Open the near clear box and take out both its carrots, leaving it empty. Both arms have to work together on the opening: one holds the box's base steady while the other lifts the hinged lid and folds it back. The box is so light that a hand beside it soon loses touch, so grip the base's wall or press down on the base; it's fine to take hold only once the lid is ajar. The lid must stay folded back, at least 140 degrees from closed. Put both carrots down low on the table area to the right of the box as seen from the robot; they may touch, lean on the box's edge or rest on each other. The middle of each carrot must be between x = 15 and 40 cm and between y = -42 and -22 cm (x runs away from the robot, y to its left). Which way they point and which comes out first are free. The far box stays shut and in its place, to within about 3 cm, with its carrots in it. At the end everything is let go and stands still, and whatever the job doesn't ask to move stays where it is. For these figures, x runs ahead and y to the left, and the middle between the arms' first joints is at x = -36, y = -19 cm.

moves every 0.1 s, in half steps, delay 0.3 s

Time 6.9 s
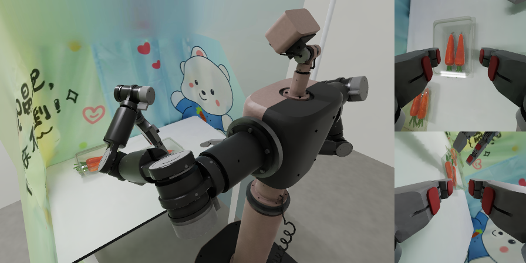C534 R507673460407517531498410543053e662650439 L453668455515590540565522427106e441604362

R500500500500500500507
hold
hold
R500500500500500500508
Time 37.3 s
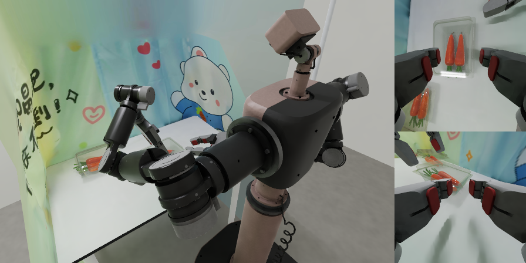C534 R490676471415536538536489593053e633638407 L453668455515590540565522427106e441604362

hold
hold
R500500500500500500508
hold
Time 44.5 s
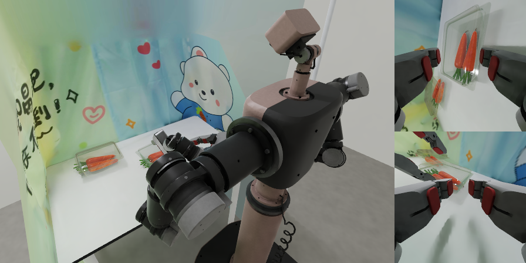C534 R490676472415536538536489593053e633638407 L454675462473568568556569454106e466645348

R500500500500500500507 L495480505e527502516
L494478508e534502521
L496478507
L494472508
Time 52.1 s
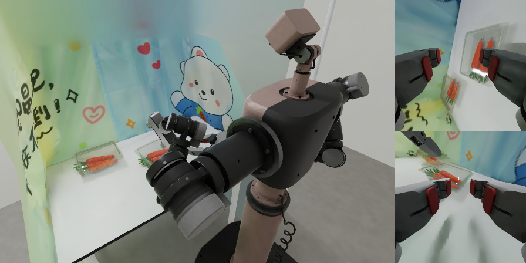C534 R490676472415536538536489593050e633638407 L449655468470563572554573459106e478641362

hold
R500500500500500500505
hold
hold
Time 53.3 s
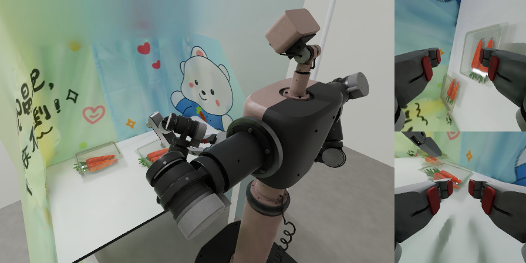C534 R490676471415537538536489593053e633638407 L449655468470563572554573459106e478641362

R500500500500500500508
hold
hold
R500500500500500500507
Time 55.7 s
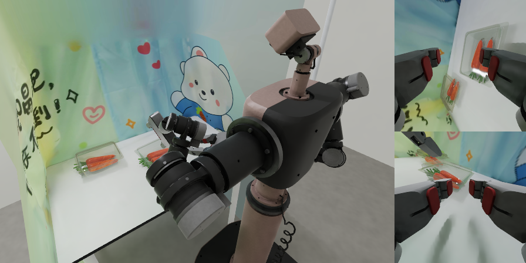C534 R490676471415537538536489593049e633638407 L449655468470563572554573459106e478641362

R500500500500500500506
hold
hold
R500500500500500500508
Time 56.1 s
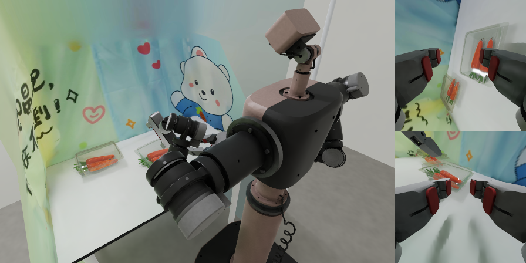C534 R490676471415537538536489593051e633638407 L449655468470563572554573459106e478641362

hold
hold
hold
hold
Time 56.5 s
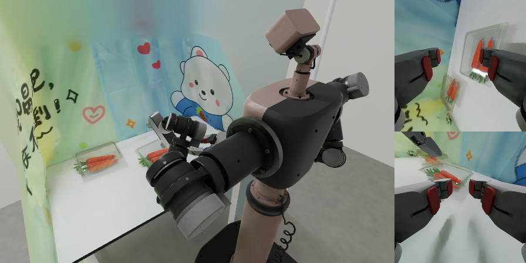C534 R490676471415537538536489593050e633638407 L449655468470563572554573459106e478641362

R500500500500500500507
hold
hold
R500500500500500500508
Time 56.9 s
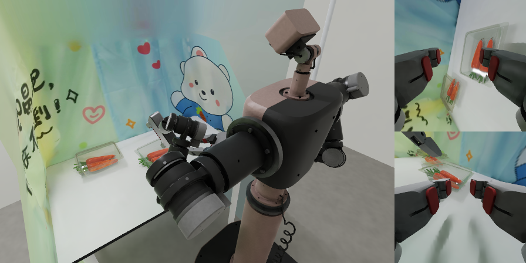C534 R490676471415537538536489593050e633638407 L449655468470563572554573459106e478641362

hold
hold
R500500500500500500505
hold
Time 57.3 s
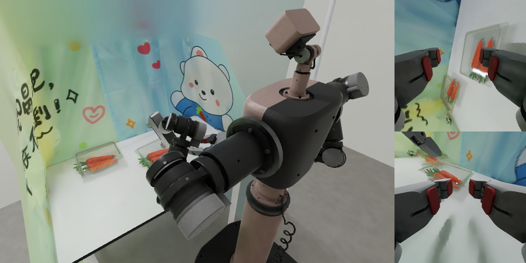C534 R490676471415537538536489593049e633638407 L449655468470563572554573459106e478641362

R500500500500500500506
hold
hold
R500500500500500500508
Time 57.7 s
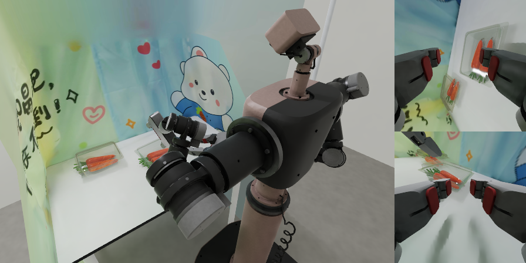C534 R490676471415537538536489593051e633638407 L449655468470563572554573459106e478641362

hold
hold
R500502500500500500505
hold
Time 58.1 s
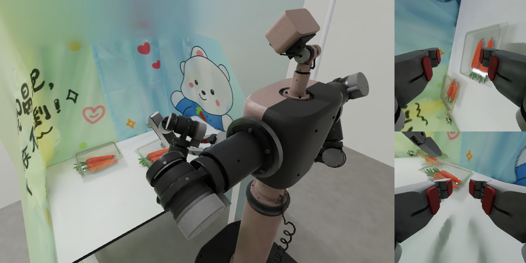C534 R490676471415537538536489593048e633638407 L449655468470563572554573459106e478641362

R500500500500500500506
hold
hold
R500500500500500500507
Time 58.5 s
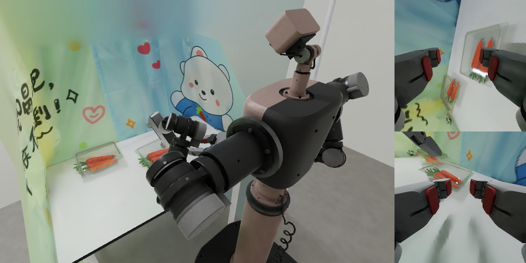C534 R490676471415537537536489593052e633638407 L449655468470563572554573459106e478641362

hold
hold
R500500500500500500505
hold
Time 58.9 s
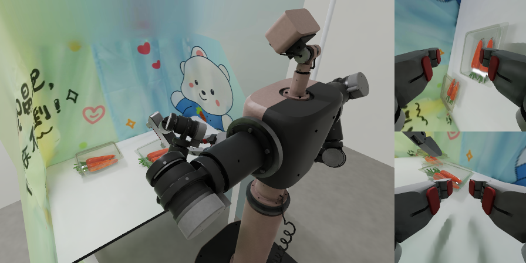C534 R490676471415537537536489593048e633638407 L449655468470563572554573459106e478641362

R500500500500500500505
hold
hold
R502502500500500500509
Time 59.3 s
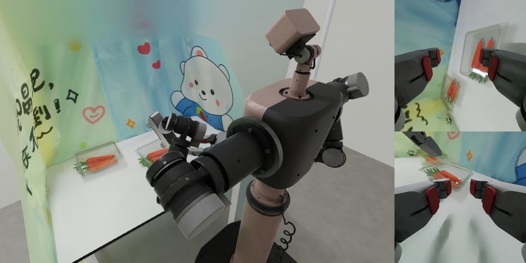C534 R490676471415537537536489593051e633638407 L449655468470563572554573459106e478641362

hold
hold
R500500500500500500506
hold
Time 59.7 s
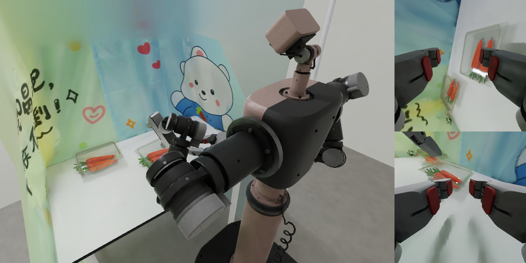C534 R490676471415537537536489593048e634638407 L449655468470563572554573459106e478641362

hold
hold
hold
R500498500500500500508
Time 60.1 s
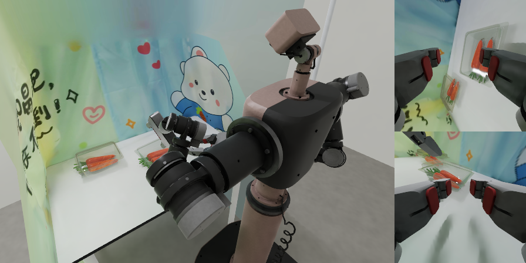C534 R490676471415537537536489593052e634638408 L449655468470563572554573459106e478641362

hold
hold
R498500500500500500506
hold
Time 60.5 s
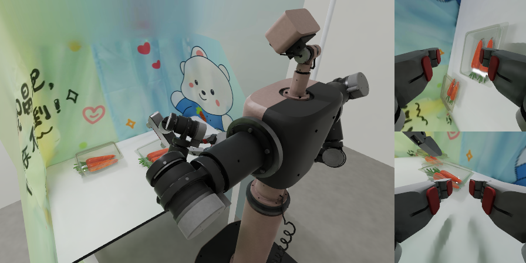C534 R490676471415536538536489593049e634638408 L449655468470563572554573459106e478641362

hold
hold
hold
R500500500500500500507
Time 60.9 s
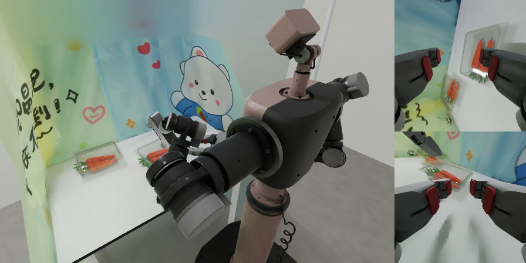C534 R490676471415537538536489593052e634638408 L449655468470563572554573459106e478641362

hold
hold
R500500500500500500507
hold
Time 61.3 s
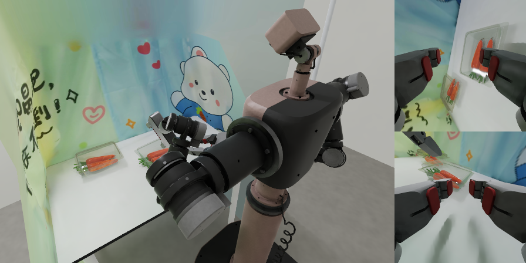C534 R490676471415537538536489593047e634638408 L449655468470563572554573459106e478641362

hold
hold
hold
R500500500500500500507
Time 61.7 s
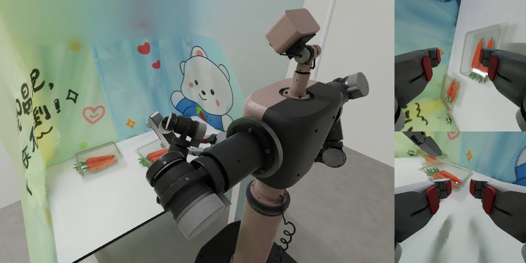C534 R490676471415537538536489593052e634638408 L449655468470563572554573459106e478641362

hold
hold
R500500500500500500508
hold
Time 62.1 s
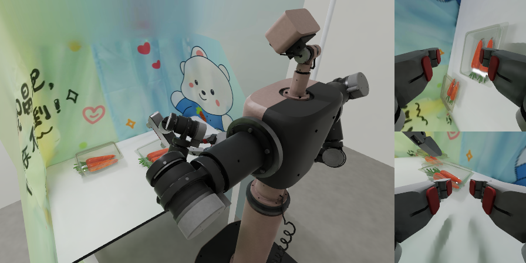C534 R490676471415537538536489593045e634638408 L449655468470563572554573459106e478641362

hold
R500500500500500500505
hold
R500500500500500500505
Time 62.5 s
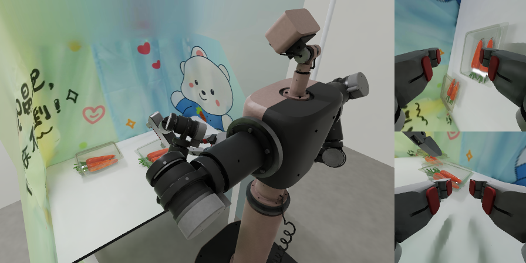C534 R490676471415537538536489593051e634638408 L449655468470563572554573459106e478641362

hold
hold
R500500500500500500508
hold
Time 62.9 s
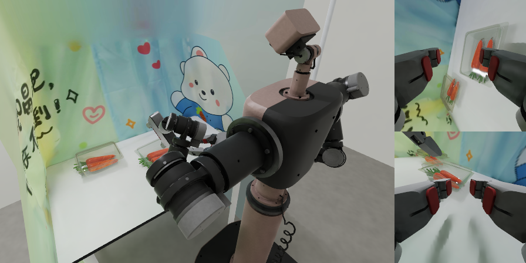C534 R490676471415537538536489593048e634638408 L449655468470563572554573459106e478641362

hold
R500500500500500500507
hold
hold
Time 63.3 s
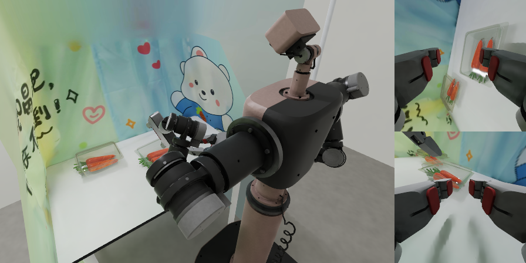C534 R490676471415537538536489593052e634638408 L449655468470563572554573459106e478641362

hold
hold
R500500500500500500507
hold
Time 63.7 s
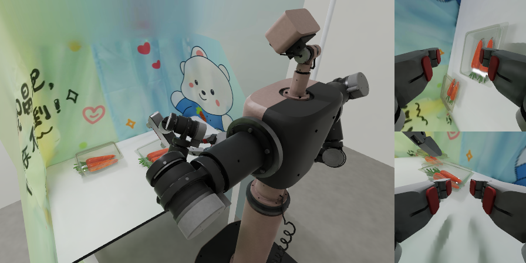C534 R490676471415537538536489593044e634638408 L449655468470563572554573459106e478641362

hold
R500500500500500500508
hold
hold
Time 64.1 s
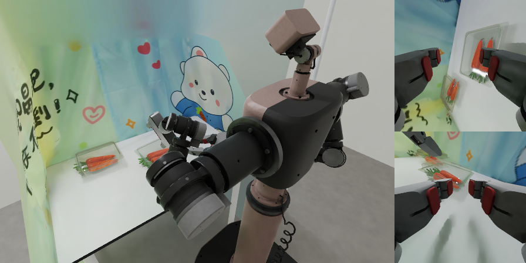C534 R490676471415537538536489593053e634638408 L449655468470563572554573459106e478641362

hold
hold
R500500500500500500506
hold
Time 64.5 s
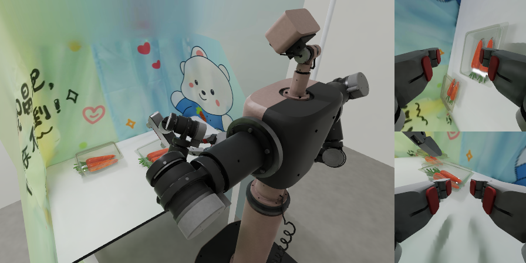C534 R490676471415537538536489593044e634638408 L449655468470563572554573459106e478641362

hold
R500500500500500500508
hold
hold
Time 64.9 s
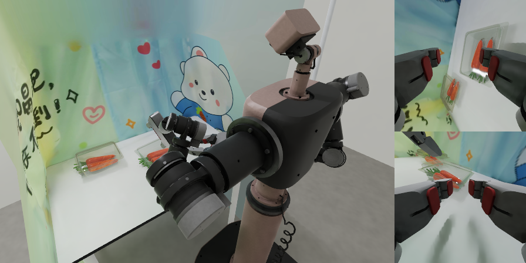C534 R490676471415537538536489593053e634638408 L449655468470563572554573459106e478641362

hold
hold
R500500500500500500506
hold
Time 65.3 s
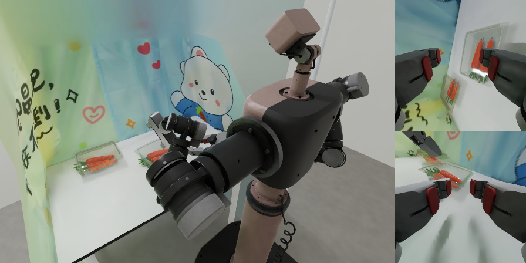C534 R490676471415537538536489593049e634638408 L449655468470563572554573459106e478641362

hold
R500500500500500500508
hold
hold
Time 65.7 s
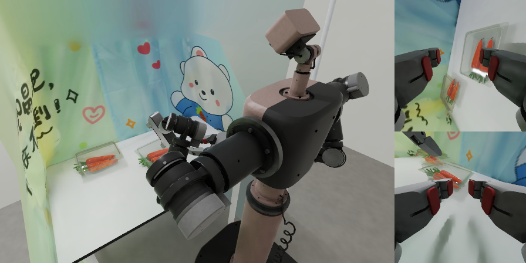C534 R490676471415537538536489593053e634638408 L449655468470563572554573459106e478641362

R500500500500500500506
hold
hold
hold
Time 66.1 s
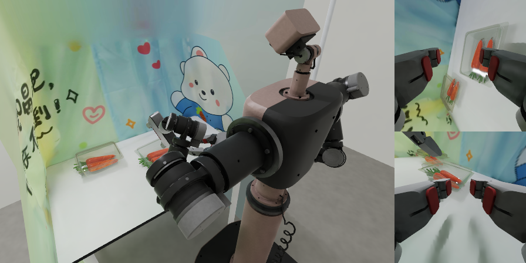C534 R490676471415537538536489593046e634638408 L449655468470563572554573459106e478641362

hold
R500500500500500500507
hold
hold
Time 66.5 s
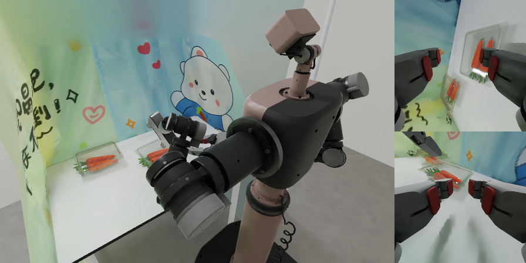C534 R490676471415537538536489593053e634638408 L449655468470563572554573459106e478641362

R500500500500500500508
hold
hold
R500500500500500500505
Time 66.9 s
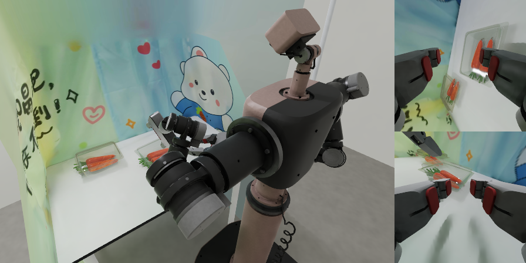C534 R490676471415537538536489593047e634638408 L449655468470563572554573459106e478641362

hold
hold
hold
hold
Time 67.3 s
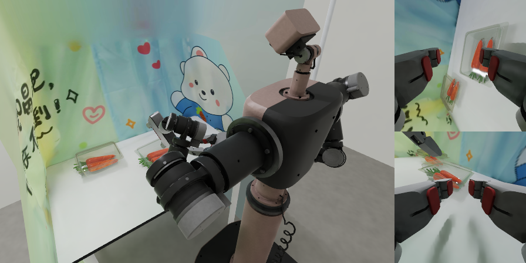C534 R490676471415537538536489593051e634638408 L449655468470563572554573459106e478641362

R500500500500500500507
hold
hold
R500500500500500500507
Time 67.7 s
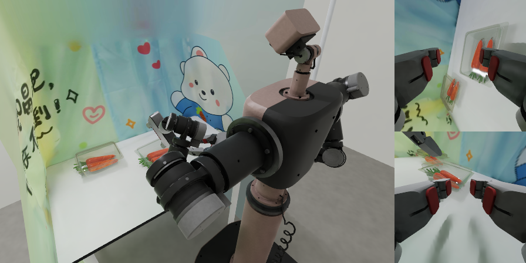C534 R490676471415537538536489593051e634638408 L449655468470563572554573459106e478641362

hold
hold
hold
hold
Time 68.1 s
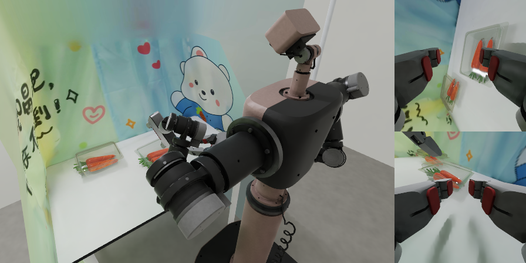C534 R490676471415537538536489593049e634638408 L449655468470563572554573459106e478641362

R500500500500500500508
hold
hold
R500500500500500500506
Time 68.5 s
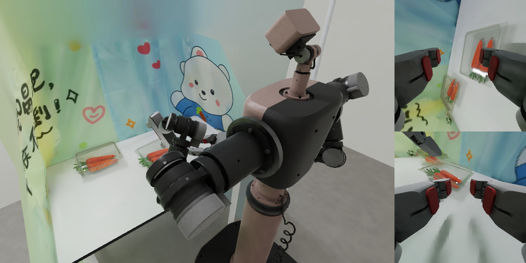C534 R490676471415537538536489593048e634638408 L449655468470563572554573459106e478641362

hold
hold
hold
hold
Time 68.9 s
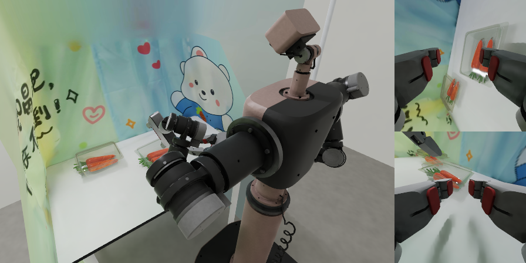C534 R490676471415537538536489593053e634638408 L449655468470563572554573459106e478641362

R500500500500500500507
hold
hold
R500500500500500500507
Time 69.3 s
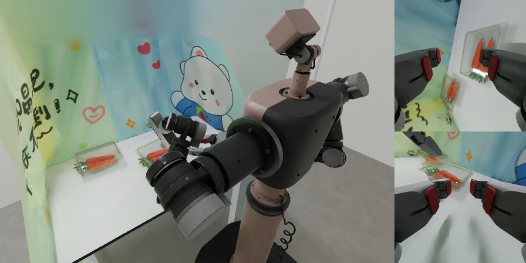C534 R490676471415537538536489593051e634638408 L449655468470563572554573459106e478641362

hold
hold
hold
hold
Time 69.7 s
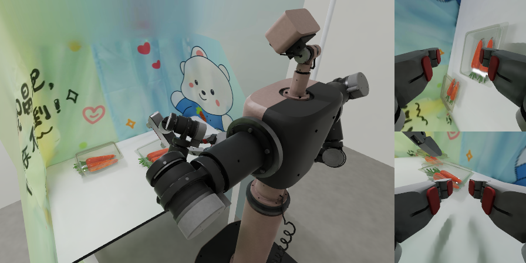C534 R490676471415537538536489593048e634638408 L449655468470563572554573459106e478641362

R500500500500500500507
hold
hold
R500500500500500500508
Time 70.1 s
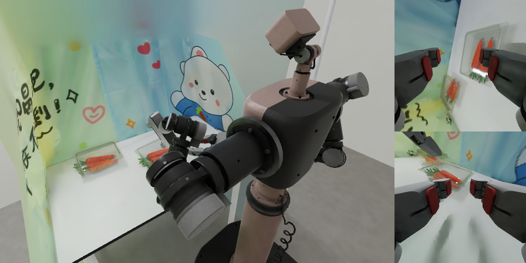C534 R490676471415537538536489593052e634638408 L449655468470563572554573459106e478641362

hold
hold
hold
hold
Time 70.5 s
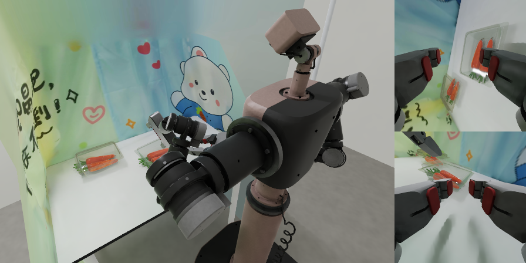C534 R490676471415537538536489593051e634638408 L449655468470563572554573459106e478641362

R500500500500500500507
hold
hold
R500500500500500500507
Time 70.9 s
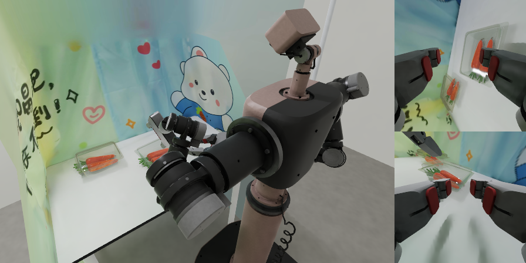C534 R490676471415537538536489593050e634638408 L449655468470563572554573459106e478641362

hold
hold
R500500500500500500505
hold
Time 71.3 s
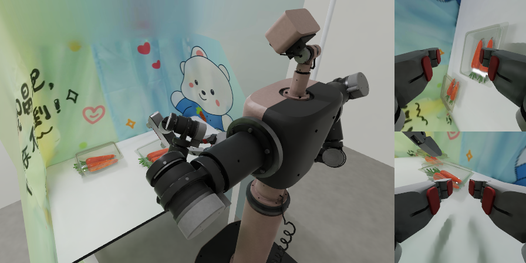C534 R490676471415537538536489593050e634638408 L449655468470563572554573459106e478641362

R500500500500500500506
hold
hold
R500500500500500500508
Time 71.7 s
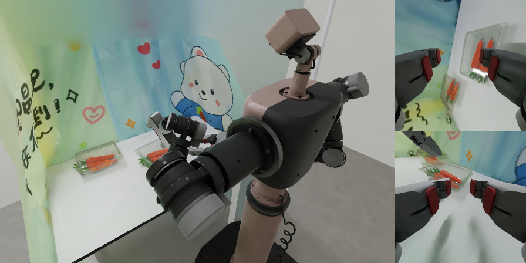C534 R490676471415537538536489593052e634638408 L449655468470563572554573459106e478641362

hold
hold
R500500500500500500505
hold
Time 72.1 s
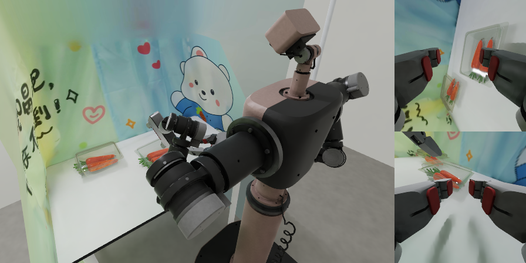C534 R490676471415537538536489593049e634638408 L449655468470563572554573459106e478641362

R500500500500500500506
hold
hold
R500500500500500500508
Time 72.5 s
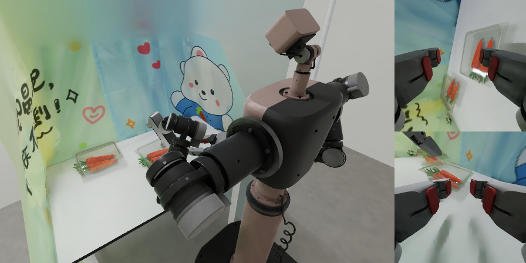C534 R490676471415537538536489593050e634638408 L449655468470563572554573459106e478641362

hold
hold
hold
hold
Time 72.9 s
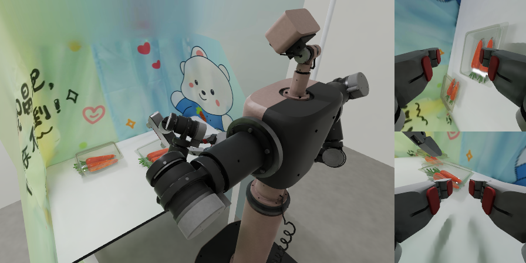C534 R490676471415537538536489593049e634638408 L449655468470563572554573459106e478641362

R500500500500500500505
hold
hold
R500500500500500500509
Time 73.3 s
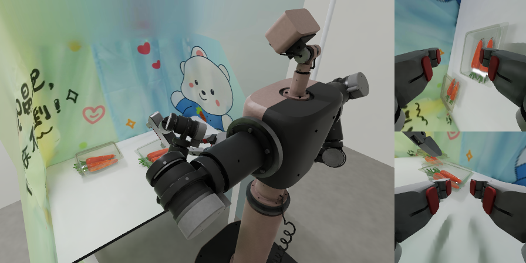C534 R490676471415537538536489593052e634638408 L449655468470563572554573459106e478641362

hold
hold
R500500500500500500506
hold
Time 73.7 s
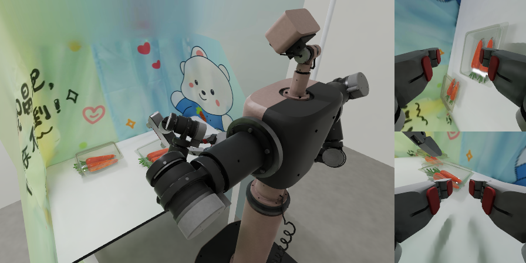C534 R490676471415537538536489593048e634638408 L449655468470563572554573459106e478641362

hold
hold
hold
R500500500500500500508
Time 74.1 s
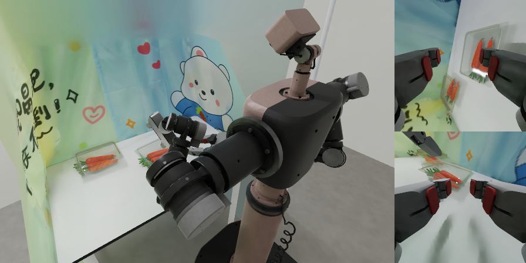C534 R490676471415537538536489593052e634638408 L449655468470563572554573459106e478641362

hold
hold
R500500500500500500507
hold
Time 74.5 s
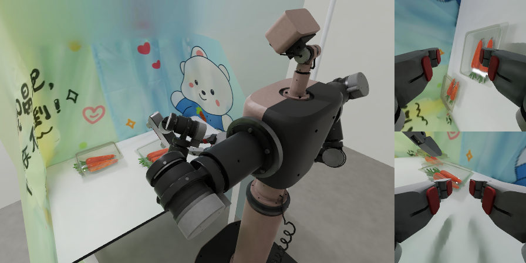C534 R490676471415537538536489593048e634638408 L449655468470563572554573459106e478641362

hold
hold
hold
R500500500500500500508
